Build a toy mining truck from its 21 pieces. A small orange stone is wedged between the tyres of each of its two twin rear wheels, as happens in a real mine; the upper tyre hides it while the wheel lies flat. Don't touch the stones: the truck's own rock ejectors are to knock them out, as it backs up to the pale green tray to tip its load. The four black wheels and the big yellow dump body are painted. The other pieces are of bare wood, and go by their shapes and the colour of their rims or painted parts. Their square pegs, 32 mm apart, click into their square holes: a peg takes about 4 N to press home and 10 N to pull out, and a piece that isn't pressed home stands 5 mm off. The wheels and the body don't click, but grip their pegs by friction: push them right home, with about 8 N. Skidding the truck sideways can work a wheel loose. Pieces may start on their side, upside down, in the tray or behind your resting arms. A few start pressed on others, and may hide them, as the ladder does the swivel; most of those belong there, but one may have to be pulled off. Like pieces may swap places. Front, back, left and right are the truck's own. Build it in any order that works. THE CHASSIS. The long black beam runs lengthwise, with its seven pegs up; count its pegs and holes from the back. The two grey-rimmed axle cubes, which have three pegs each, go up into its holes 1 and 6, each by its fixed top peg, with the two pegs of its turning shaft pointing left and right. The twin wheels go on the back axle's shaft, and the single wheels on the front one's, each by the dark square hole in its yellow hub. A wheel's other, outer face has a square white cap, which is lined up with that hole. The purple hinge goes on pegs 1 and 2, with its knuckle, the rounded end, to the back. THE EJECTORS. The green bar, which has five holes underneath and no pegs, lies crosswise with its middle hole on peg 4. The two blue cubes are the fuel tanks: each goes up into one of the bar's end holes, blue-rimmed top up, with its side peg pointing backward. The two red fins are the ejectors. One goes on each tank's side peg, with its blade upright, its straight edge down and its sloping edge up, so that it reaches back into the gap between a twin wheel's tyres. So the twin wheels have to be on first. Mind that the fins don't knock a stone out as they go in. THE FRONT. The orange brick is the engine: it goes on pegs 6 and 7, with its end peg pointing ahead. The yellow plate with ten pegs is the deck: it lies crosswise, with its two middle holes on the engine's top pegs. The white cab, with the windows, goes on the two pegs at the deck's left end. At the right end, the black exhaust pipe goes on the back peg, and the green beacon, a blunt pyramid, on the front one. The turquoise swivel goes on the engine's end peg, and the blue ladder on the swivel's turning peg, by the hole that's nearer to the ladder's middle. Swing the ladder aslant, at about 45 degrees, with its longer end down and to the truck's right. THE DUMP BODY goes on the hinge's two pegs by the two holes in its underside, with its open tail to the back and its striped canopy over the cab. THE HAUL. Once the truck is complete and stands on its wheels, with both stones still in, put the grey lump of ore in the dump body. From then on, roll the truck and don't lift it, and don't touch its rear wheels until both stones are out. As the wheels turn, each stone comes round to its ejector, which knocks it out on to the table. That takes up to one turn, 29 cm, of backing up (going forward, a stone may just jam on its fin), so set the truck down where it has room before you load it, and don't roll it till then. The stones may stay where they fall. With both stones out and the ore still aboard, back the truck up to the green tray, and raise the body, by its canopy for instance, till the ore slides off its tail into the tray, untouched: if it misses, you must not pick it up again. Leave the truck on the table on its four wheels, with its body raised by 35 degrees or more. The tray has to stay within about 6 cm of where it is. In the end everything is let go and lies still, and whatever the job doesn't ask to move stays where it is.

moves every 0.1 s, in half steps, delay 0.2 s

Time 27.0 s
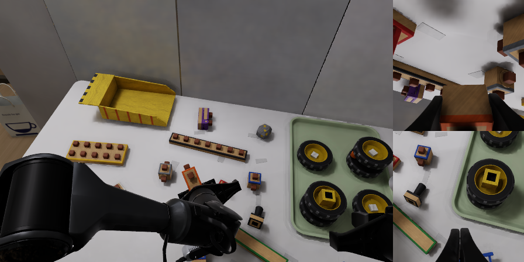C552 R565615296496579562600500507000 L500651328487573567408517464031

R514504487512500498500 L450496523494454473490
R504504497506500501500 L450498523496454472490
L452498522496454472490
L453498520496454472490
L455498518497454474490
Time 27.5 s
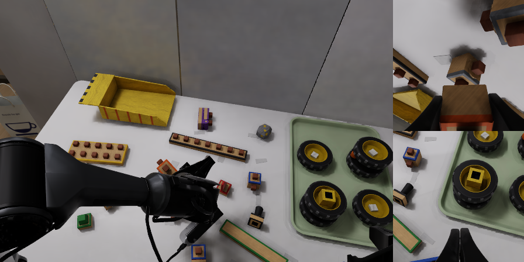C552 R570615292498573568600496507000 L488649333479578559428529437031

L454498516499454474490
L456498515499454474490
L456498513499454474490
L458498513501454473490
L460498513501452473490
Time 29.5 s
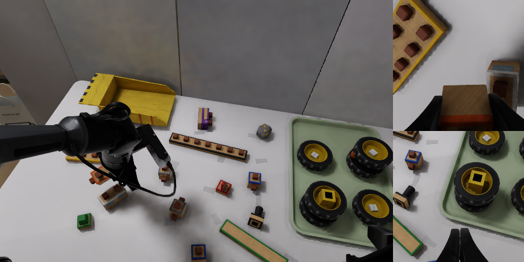C552 R569616292497572569600496507000 L451648341472592527554539425031

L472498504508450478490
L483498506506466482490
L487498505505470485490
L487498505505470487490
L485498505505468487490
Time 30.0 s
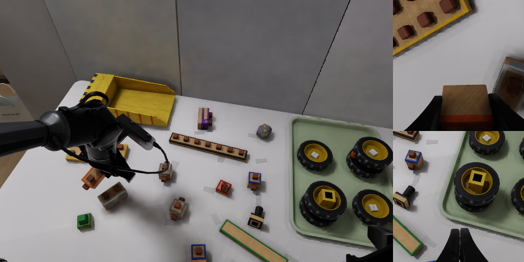C552 R569616292497572569600496507000 L444648340475594521579533448031

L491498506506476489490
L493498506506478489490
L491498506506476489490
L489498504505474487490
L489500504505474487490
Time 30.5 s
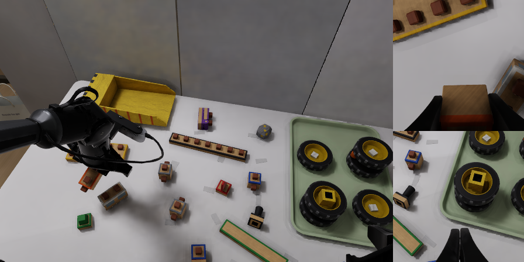C552 R569616292497572569600496507000 L441648340476595518588529462031

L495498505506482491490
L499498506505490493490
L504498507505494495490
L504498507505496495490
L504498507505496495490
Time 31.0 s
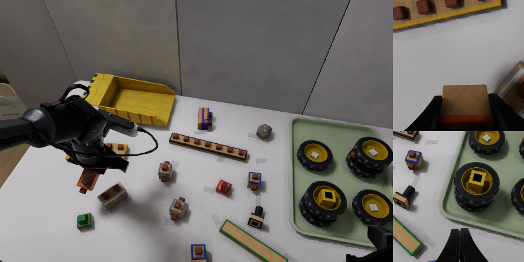C552 R569616292497572569600496507000 L439648340478596517592526472031

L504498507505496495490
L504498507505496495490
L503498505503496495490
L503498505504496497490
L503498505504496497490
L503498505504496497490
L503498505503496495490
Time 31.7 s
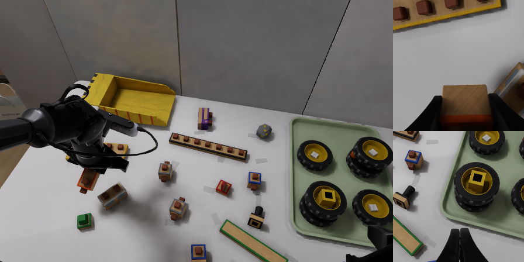C552 R569616292497572569600496507000 L439648340478596517593526473031

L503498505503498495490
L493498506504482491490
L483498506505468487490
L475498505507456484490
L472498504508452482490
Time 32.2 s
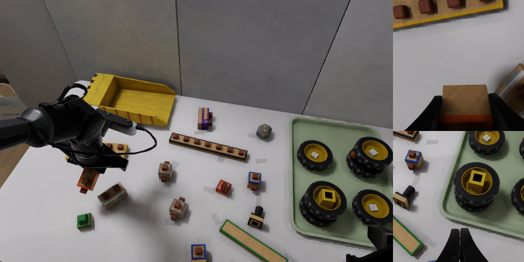C552 R569616292497572569600496507000 L439648340479596517594525475031

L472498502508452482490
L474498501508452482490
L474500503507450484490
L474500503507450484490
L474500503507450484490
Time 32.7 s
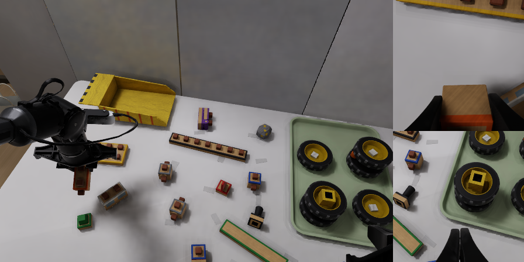C552 R569616292497572569600496507000 L433648339483598514599516506031

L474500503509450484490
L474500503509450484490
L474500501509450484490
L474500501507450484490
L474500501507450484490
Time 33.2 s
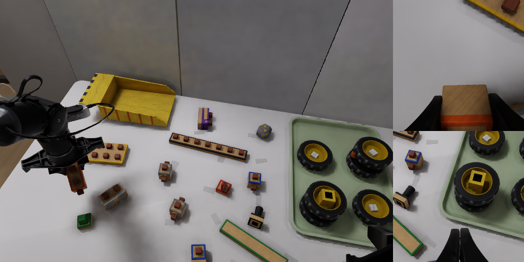C552 R569616292497572569600496507000 L427648338488599512590506543031

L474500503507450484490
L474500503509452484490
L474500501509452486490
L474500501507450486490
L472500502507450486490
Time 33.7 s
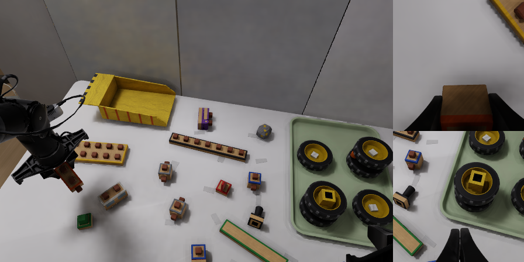C552 R569616292497572569600496507000 L421649338494599511571497571031

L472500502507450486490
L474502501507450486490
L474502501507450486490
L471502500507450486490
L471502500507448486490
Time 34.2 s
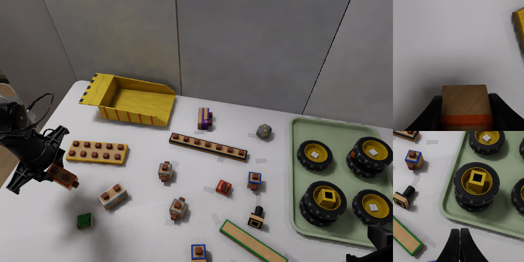C552 R569616292497572569600496507000 L416650337498599512543490590031

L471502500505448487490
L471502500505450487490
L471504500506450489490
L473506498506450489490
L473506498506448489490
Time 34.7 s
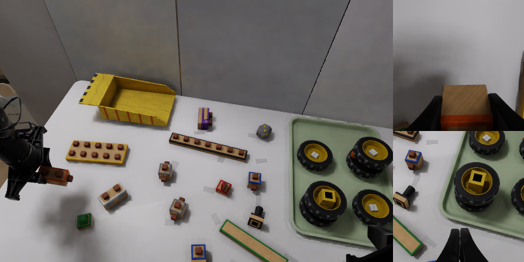C552 R569616292497572569600496507000 L411650336502599513508486599031

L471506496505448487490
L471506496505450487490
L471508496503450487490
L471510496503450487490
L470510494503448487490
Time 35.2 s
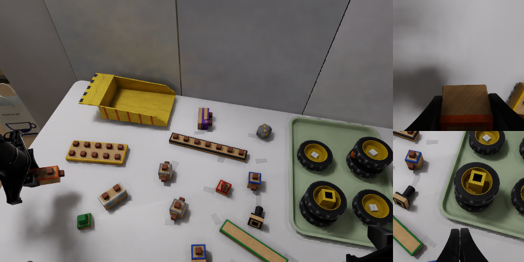C552 R569616292497572569600496507000 L406651334505598517474485595031

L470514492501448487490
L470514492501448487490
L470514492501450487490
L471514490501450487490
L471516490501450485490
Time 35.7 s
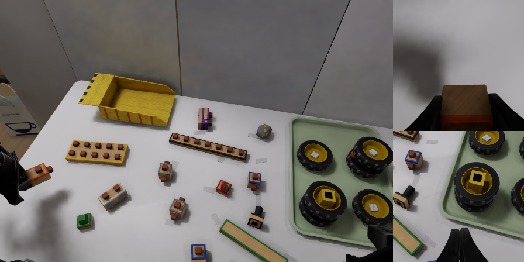C552 R569616292497572569600496507000 L400652333507598520442488580031

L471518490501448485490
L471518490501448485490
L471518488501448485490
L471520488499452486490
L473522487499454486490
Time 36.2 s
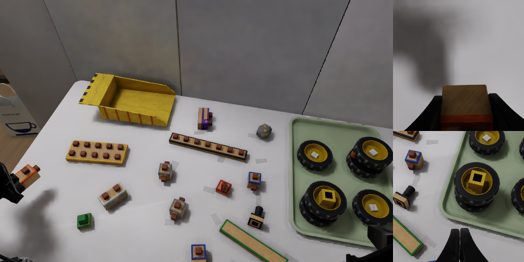C552 R569616292497572569600496507000 L395654331509597523417494556031

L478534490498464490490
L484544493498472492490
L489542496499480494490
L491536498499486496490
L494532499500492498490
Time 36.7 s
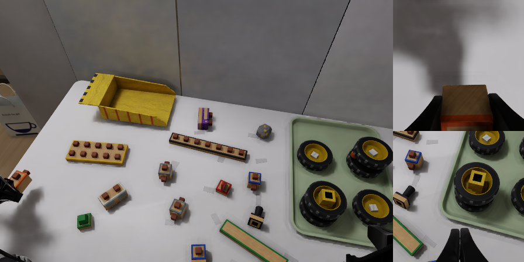C552 R569616292497572569600496507000 L390659329510597524406501534031

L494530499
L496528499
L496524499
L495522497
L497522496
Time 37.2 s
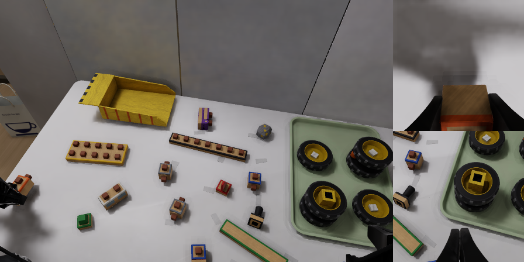C552 R569616292497572569600496507000 L390665329510596524405503530031

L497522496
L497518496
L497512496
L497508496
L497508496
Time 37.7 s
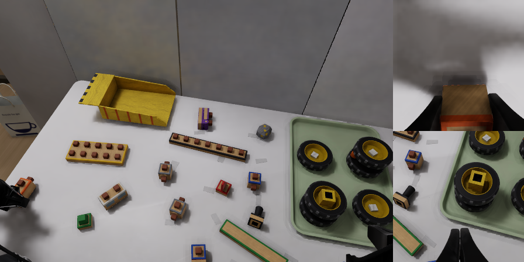C552 R569616292497572569600496507000 L390668329510596524405503530031

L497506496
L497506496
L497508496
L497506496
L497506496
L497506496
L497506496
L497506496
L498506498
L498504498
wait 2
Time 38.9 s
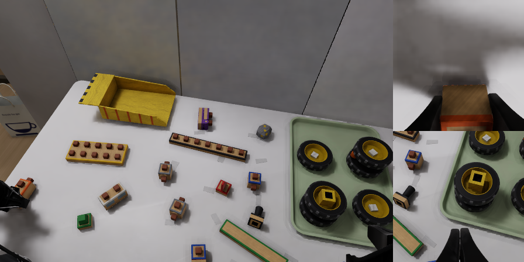C552 R569616292497572569600496507000 L390668329510596524404503529031

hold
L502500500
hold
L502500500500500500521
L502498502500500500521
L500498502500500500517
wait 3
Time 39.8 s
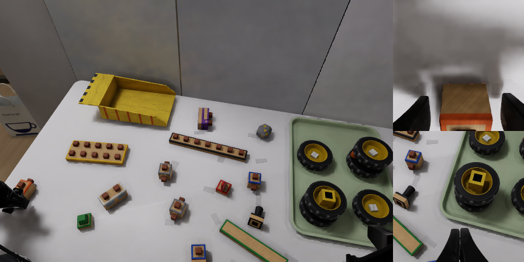C552 R569616292497572569600496507000 L390668328510597524404503529051

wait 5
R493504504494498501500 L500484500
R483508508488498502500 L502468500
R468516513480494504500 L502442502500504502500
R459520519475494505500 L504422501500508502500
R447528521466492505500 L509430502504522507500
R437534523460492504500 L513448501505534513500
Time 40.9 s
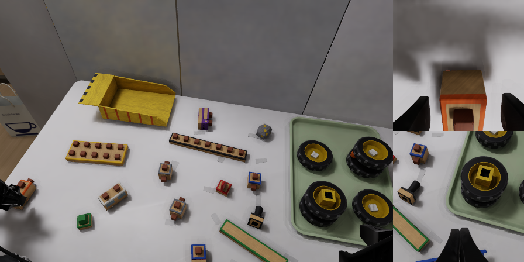C552 R566618294495577564600499509000 L389663329509596525404502529051

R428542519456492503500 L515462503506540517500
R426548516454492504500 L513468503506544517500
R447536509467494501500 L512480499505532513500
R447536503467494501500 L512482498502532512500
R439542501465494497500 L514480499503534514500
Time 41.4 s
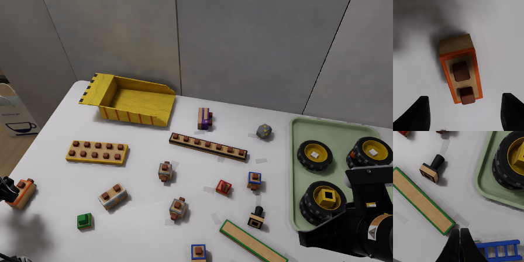C552 R555625298491590543599503514000 L390653330506596527411492545051

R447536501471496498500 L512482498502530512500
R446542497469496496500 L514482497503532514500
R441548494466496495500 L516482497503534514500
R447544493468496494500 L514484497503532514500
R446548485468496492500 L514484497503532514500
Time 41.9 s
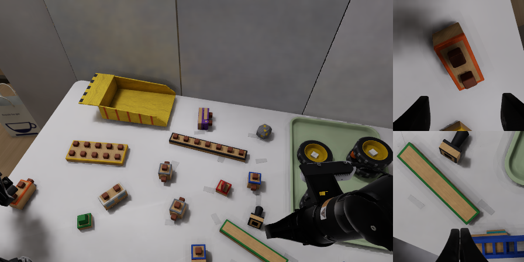C552 R544635299491598519598505517000 L392649330502595530424482563051

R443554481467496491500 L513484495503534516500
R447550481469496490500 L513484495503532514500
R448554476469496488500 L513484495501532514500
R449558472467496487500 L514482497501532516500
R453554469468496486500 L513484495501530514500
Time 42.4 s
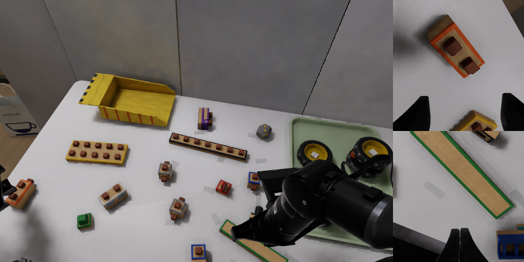C552 R534645297495600500598504519000 L394646329500595532439475575051

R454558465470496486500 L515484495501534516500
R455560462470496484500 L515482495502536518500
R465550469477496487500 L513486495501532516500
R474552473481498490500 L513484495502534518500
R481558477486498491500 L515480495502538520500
